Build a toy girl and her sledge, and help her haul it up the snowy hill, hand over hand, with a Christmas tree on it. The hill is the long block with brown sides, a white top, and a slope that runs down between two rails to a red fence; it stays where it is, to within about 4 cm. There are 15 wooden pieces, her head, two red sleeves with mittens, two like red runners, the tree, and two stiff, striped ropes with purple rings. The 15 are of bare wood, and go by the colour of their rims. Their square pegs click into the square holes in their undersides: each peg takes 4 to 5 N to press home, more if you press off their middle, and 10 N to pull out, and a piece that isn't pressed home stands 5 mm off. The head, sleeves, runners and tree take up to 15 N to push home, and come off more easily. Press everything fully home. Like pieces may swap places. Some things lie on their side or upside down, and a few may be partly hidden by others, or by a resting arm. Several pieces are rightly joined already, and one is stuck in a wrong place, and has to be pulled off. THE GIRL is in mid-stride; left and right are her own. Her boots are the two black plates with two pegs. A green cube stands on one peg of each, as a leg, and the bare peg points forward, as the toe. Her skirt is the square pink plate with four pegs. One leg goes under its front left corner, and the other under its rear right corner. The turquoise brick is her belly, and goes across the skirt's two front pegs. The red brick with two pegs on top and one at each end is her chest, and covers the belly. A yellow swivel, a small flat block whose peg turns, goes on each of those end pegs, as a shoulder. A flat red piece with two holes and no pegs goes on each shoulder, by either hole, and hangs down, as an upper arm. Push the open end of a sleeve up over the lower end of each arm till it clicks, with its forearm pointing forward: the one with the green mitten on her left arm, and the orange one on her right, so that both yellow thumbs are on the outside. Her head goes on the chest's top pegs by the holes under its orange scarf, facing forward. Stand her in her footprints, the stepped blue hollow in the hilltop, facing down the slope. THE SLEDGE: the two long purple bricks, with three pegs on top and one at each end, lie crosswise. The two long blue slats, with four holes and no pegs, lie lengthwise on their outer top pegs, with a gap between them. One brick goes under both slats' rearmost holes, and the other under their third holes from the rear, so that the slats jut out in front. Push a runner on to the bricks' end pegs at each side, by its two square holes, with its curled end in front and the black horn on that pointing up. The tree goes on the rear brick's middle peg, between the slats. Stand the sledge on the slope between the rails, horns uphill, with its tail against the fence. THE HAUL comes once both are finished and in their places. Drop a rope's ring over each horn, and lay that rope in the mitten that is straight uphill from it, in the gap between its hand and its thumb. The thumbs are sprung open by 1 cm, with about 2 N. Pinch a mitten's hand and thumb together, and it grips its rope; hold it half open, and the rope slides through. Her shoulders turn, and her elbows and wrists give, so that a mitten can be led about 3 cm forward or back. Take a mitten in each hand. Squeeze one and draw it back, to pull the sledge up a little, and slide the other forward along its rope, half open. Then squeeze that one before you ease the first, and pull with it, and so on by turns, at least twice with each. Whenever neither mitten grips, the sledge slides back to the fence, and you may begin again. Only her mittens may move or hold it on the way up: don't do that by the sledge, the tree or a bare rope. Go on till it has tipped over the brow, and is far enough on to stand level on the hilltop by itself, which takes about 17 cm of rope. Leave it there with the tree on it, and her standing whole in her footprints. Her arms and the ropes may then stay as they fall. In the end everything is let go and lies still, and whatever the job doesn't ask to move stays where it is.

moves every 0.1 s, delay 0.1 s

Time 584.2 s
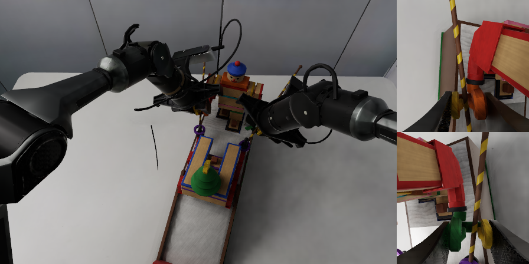C554 R536635350479587544581541458036 L505635364542588523591459488029

R499501496 L499497508
R499501496 L499497508
R500501497 L499497508
R500501497 L499497507
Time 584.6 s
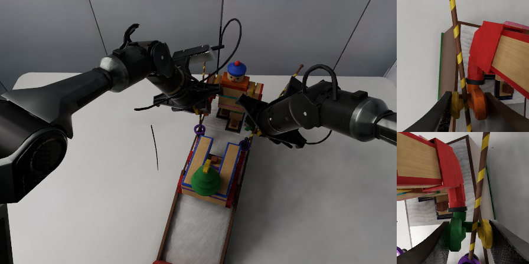C554 R535635350479587544581541458036 L505635364542588523591459488029

R500501497 L499498506
R500501497 L499499503
R500501498 L500499502
R500501498
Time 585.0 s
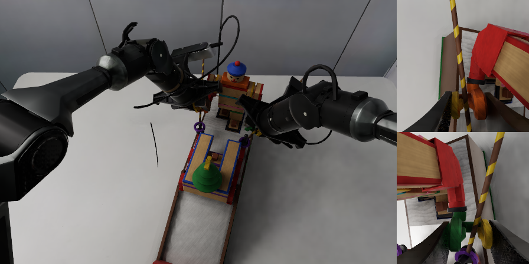C554 R536635349479587544581541458036 L505634366543587523590458489029

R500500498
R500500498
R500500498
R500501498
R500501498
R500501498500500500486
R500501498500500500486
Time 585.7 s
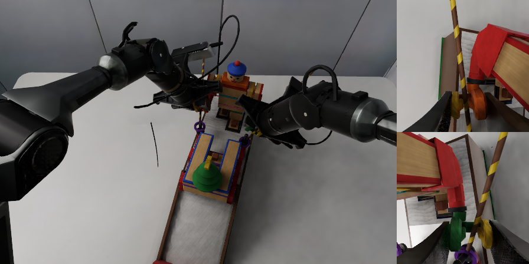C554 R536635349479587544581541458033 L505634366543587524590458489029

R500501499500500500492
R499501499500500500493
R499501499500500500493
hold
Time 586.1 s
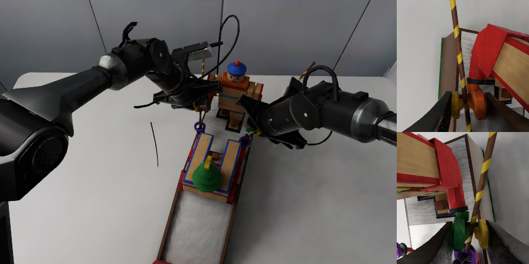C554 R536635349479587544581541458029 L505634366543587524590458489029

hold
hold
R500501503500502500490
R500502507500504500490
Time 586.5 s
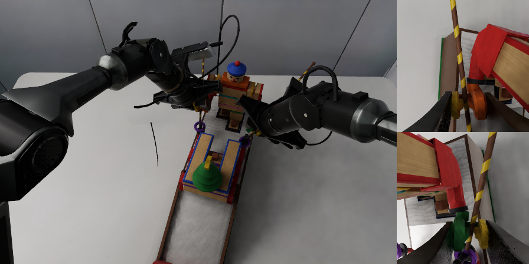C554 R536635349480587545581541457029 L505634366543587524590458489029

R501502508500504500490
R501501509500503500490
R501501507 L500500499500500500514
R501500506 L501500499500500500506
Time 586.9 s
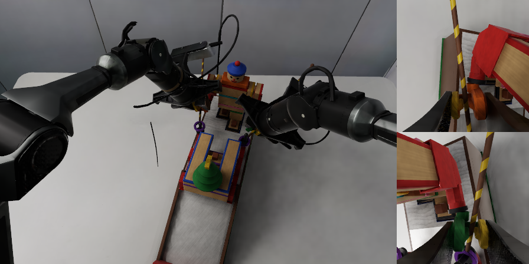C554 R536635350481587545579541455029 L505634366543587524590458489031

R501500505
R501500505
R501500505
R501500505
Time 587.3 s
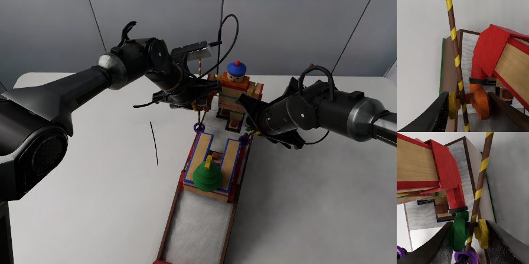C554 R535635350481587545579541455029 L504634366543587524590458489035

R501500505
R502500509 L502499495500498500500
R503500513 L503497491501495499500
R504500515 L501498490501495499500
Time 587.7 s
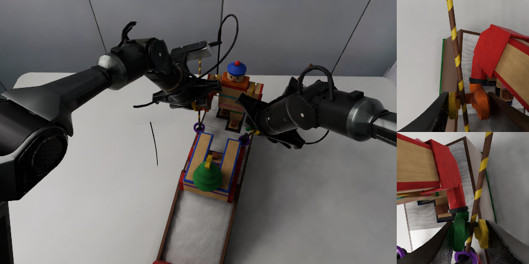C554 R535635350481587545580541455029 L504634366543587525590458490035

R505499515500499500490 L500498490
R505499514 L499498491
R505499514500498500490 L498499491
R504499512 L499499491
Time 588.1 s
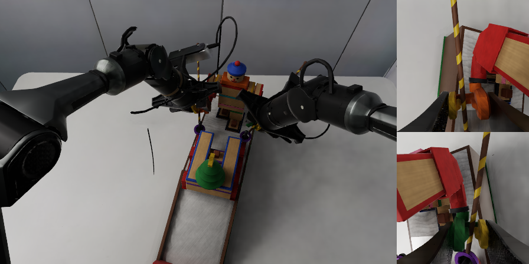C554 R536635354480587545580540456029 L504634364543586527590457493035

R503499509 L500499492
R503498508 L500499494
R503498508 L501498495
R503498507 L501499495
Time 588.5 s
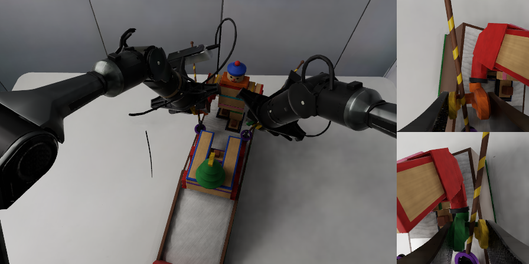C554 R536636354480588544581540457029 L504634364543586527590457493035

R503498507 L501499495
R503498507 L501499495
R503498507 L500499495
R503498507 L500499495
R503498507 L500499496
R502498506 L501499497
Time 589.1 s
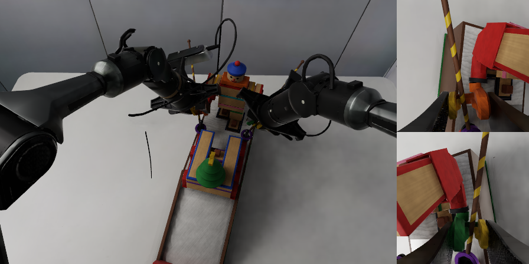C554 R537636355480588544581540457029 L504634363543586527590457493035

R501499504 L501499497
R500499502 L501499497
L500499498
L500499498
